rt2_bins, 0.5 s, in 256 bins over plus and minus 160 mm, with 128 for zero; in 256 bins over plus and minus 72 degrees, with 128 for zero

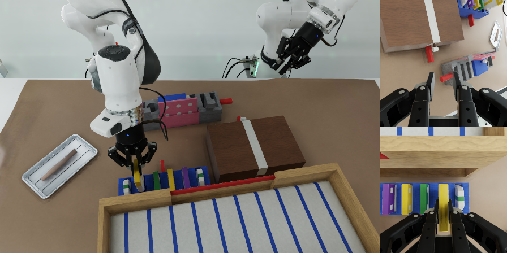R 700 -162 177, 37 4 -93, 15 -99 2, 17. L 354 300 255, 37 -59 -72, -8 -79 60, 30. Camera 1060 -13 860, -60 1 -80, 1 100 0

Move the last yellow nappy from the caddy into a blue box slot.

0 128 128 128 128 128 128 255 128 128 128 128 128 128 167
